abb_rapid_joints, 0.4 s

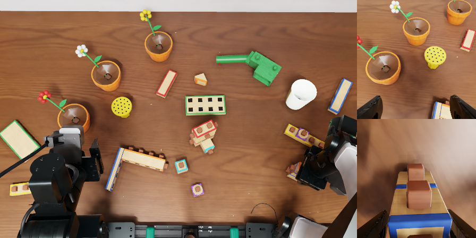R joints -23 81 38 -51 -1 94, 170 -327 41, -4 4 -100, -88 47 5, 50. L joints 1 24 36 -47 1 0, 207 254 226, 82 2 -57, 3 -100 0, 58. Camera 24 31 901, 34 0 -94, 0 -100 0
T_ROB_R: MoveAbsJ [-23.0,80.6,38.3,-50.6,-0.8,93.8], vmax, fine, tool0;
T_ROB_R: g_MoveTo 50.4;
T_ROB_L: MoveAbsJ [1.2,24.5,36.4,-47.1,1.2,-0.3], vmax, fine, tool0;
T_ROB_L: g_MoveTo 58.2;

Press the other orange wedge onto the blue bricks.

T_ROB_R: MoveAbsJ [-24.3,76.9,43.4,-55.0,0.0,93.0], vmax, fine, tool0;
T_ROB_R: g_MoveTo 51.0;
T_ROB_L: g_MoveTo 58.8;
